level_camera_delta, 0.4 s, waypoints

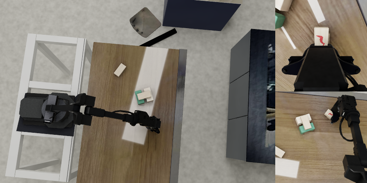R 50 1311 69, -3 100 1, 76 3 -65, 27. Camera 1347, 0 99 16, 100 0 0

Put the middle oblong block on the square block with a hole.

R504490496500501497473
